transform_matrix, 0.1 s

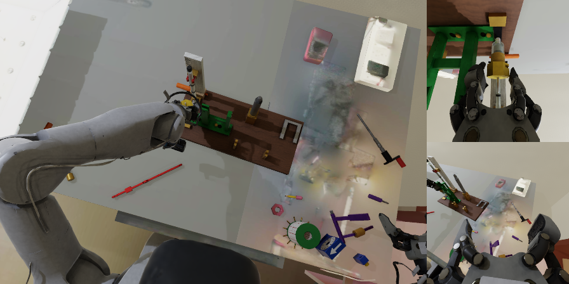R 353 -448 320, 89 37 -26, 38 -92 2, 121. L 522 172 131, 50 -4 -86, 8 100 0, 48. Camera 242 4 1031, 21 6 -98, 26 -97 0
right matrix: 0.234 0.384 0.893 0.353 0.119 -0.923 0.366 -0.448 0.965 0.021 -0.262 0.320; gripper: 0.121
left matrix: -0.862 0.080 0.501 0.522 0.071 0.997 -0.037 0.172 -0.502 0.003 -0.865 0.131; gripper: 0.048

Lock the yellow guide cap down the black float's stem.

left matrix: -0.862 0.079 0.501 0.523 0.071 0.997 -0.036 0.172 -0.503 0.005 -0.864 0.129; gripper: 0.003
